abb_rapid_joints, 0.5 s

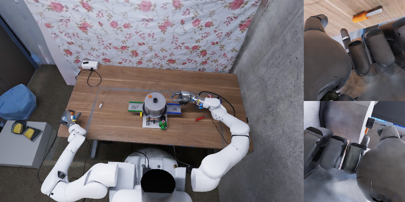R joints 21 -56 -119 -71 87 35 47, 544 -113 227, -50 86 -10, -78 -39 50, 23, tips -57 -147 228, -55 -178 230, -21 -142 134, -1 -145 130, 17 -145 120. L joints 85 56 -10 -106 -22 41 35, 477 596 68, 46 -9 -88, 19 98 0, 30, tips -77 147 216, -77 189 216, -35 150 115, -15 151 116, 7 157 113. Camera -93 26 1264, 51 0 -86, 5 -100 2
T_ROB_R: MoveAbsJ [21.3,-55.6,-119.5,-71.1,87.4,35.4,46.9], vmax, fine, tool0;
T_ROB_R: g_MoveTo 23.0;
T_ROB_R: Set_thumb [-56.8,-147.1,227.9];
T_ROB_R: Set_index [-55.2,-178.1,229.5];
T_ROB_R: Set_middle [-20.6,-141.8,133.6];
T_ROB_R: Set_ring [-0.8,-144.8,130.1];
T_ROB_R: Set_little [17.3,-145.5,119.6];
T_ROB_L: MoveAbsJ [84.7,55.5,-10.1,-106.2,-22.2,40.7,35.0], vmax, fine, tool0;
T_ROB_L: g_MoveTo 30.4;
T_ROB_L: Set_thumb [-77.1,147.5,215.5];
T_ROB_L: Set_index [-77.1,189.4,216.3];
T_ROB_L: Set_middle [-35.4,149.6,114.9];
T_ROB_L: Set_ring [-15.4,151.2,115.5];
T_ROB_L: Set_little [7.4,157.2,113.1];

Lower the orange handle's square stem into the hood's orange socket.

T_ROB_R: g_MoveTo 24.8;
T_ROB_R: Set_thumb [-56.8,-147.2,227.9];
T_ROB_R: Set_index [-55.0,-177.3,229.3];
T_ROB_R: Set_ring [-0.9,-144.9,130.0];
T_ROB_L: MoveAbsJ [83.0,53.4,-10.2,-102.0,-22.1,39.0,36.3], vmax, fine, tool0;
T_ROB_L: g_MoveTo 30.0;
T_ROB_L: Set_thumb [-77.2,147.4,215.5];
T_ROB_L: Set_index [-77.2,189.5,216.3];
